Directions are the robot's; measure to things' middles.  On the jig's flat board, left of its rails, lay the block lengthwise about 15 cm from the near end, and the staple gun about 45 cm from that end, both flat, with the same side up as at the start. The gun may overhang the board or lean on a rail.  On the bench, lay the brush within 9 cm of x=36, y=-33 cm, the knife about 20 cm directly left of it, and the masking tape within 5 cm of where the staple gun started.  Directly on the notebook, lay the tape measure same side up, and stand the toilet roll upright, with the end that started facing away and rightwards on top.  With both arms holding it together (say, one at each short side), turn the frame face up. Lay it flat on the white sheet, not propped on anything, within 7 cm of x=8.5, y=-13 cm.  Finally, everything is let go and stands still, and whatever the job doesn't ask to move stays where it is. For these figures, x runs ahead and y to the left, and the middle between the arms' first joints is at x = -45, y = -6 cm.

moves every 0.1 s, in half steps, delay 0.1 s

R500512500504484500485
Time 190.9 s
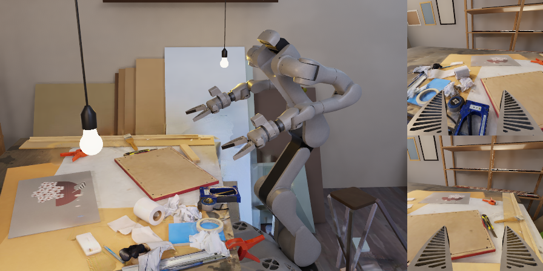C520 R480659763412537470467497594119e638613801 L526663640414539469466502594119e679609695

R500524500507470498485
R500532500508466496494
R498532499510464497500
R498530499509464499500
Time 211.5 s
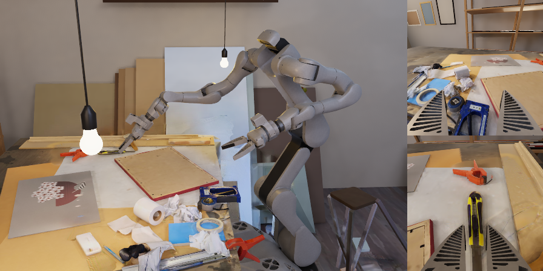C520 R380709761434574487483502599046e516641792 L526663640414539469466502594119e679609695

hold
hold
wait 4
R503482499
R506462500
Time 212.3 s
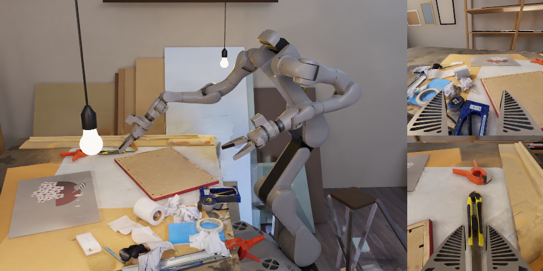C520 R380709761434574488483501599046e516641792 L526663640414539469466502594119e679609695

R521440491492492499500
R535430485486484497500
R543450482485476494508
R547474477483472494508
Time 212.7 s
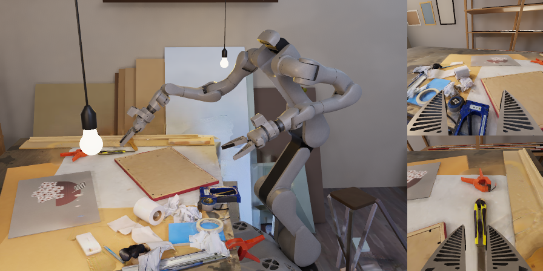C520 R384697758436574478475507597048e516640798 L526663640414539469466502594119e679609695

R546484479481472493505
R546486479481472495500
R527492491488484498500
R525496494491486497500
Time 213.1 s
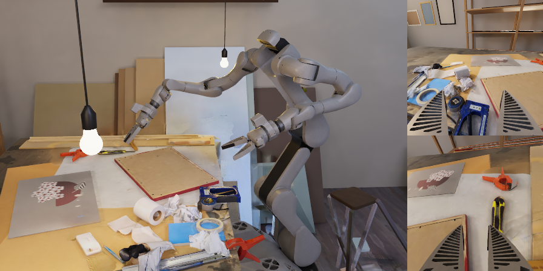C520 R392693753444572458458520589053e517637808 L526663640414539469466502594119e679609695

R531492479487482495500
R526492486489484496500
R513494494494490498500
R508492496494492500500
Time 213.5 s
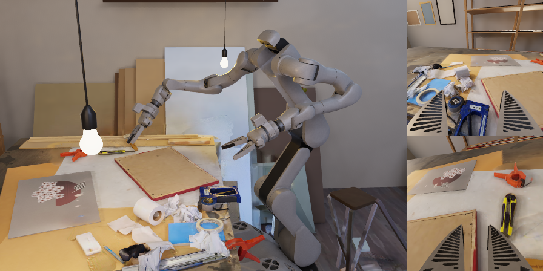C520 R398692750452570447449527582054e517635813 L526663640414539469466502594119e679609695

R511490493494492500500
R512494496494492498500
R510496495496492499500
R505492498496494500500
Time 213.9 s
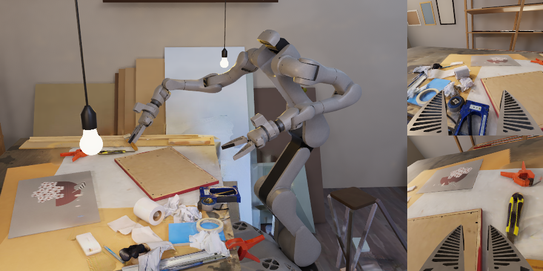C520 R400691748456568441444532577054e517633814 L526663640414539469466502594119e679609695

R506492496496494500500
R510496497496494499500
R508494496496494499500
R503494499
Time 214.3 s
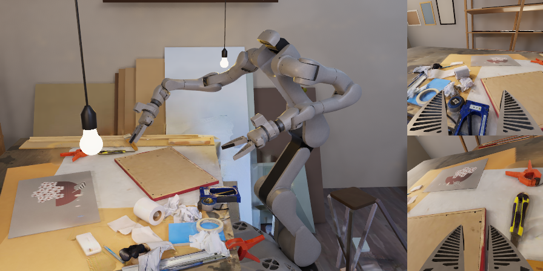C520 R402690747460566437441534573054e517632815 L526663640414539469466502594119e679609695

R497496501
hold
hold
hold
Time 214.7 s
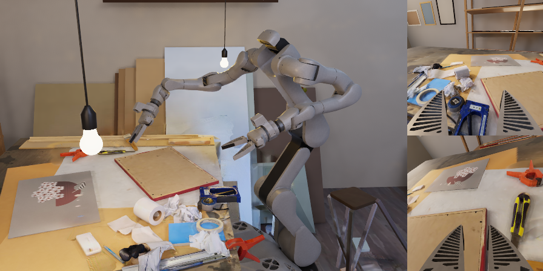C520 R402690747460566437441534573054e516632815 L526663640414539469466502594119e679610695

hold
L498502493500498500500e498506499
L497512473504490501500e490522498
L495526449506480500500e480546497
L491540433510470502500e466568494
L485550424513466500500e452584491
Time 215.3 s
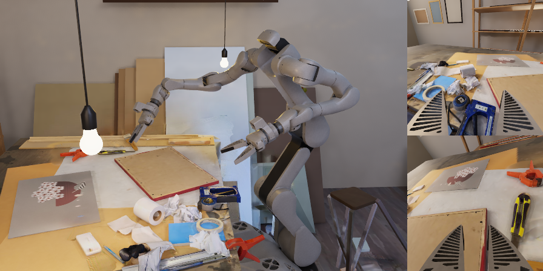C520 R402690747460566436441534573054e516632815 L525667633417540461457499590119e676615694

L481560423515464499500e439594486
L474564431516464497500e426600481
L468566443517466495500e414600479
L460562458517470494500e405594476
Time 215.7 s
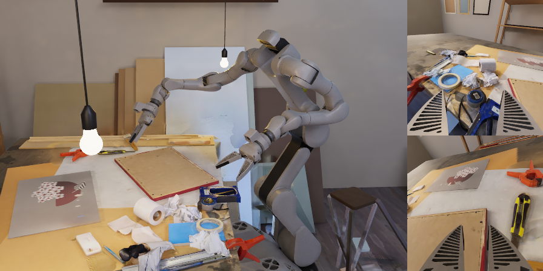C520 R402690747460566436441534573054e516632815 L522682616433548444433491573119e661635691

L453554472516474491500e397586473
L447542483512480490500e393576471
L444530490510486491500e398562471
L448518496508490490500e407548474
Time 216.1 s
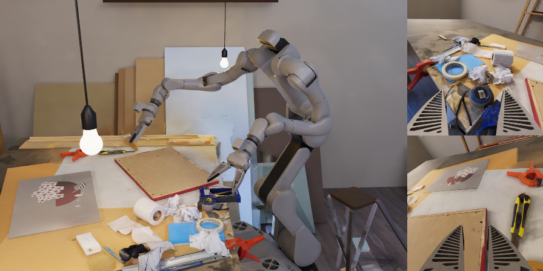C520 R402690747460566436441534573054e516632815 L514692612446559440421490561119e643650686

L456506499505492491500e418536479
L463498501502496494500e436524483
L476498502e461514490
L489500502e481506495
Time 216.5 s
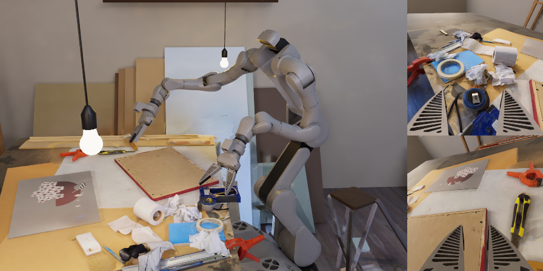C520 R402690747460566436441534573054e516632815 L508693611451562439418493557119e631655683

L495502502
L497502503
L499502504
L499504504
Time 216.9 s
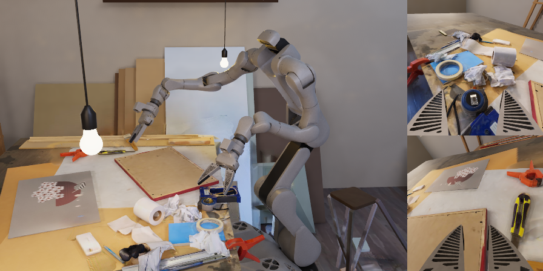C520 R402690747460566436441534573054e516632815 L507693611451562439418493557119e630656682

L499504504
L499502504
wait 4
L493528491501494498495
L483554481503490497495
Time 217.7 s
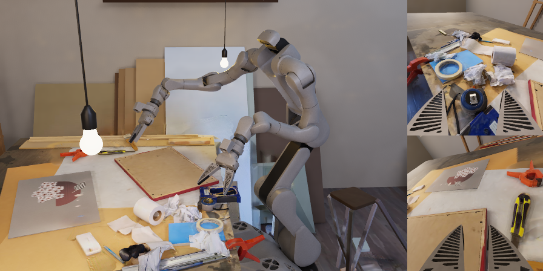C520 R402690747460566436441534573054e516632815 L507695612452563439418493557118e629656682

L485548477501490498494
L491538479500494500494
L495538483500498500494e490502509
L497530486498498499494e495500509
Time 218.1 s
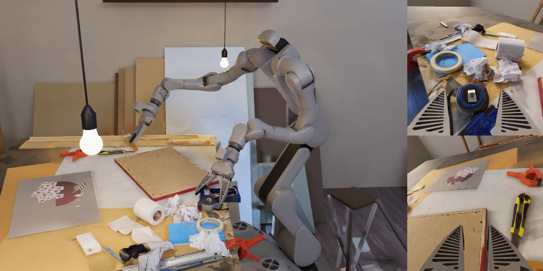C520 R402690747460566436441534573054e516632815 L504705609455565438416493553109e625657682

L499522491498498499494
L500508494498500499494
L500500494497500501494
L500498494499500502494
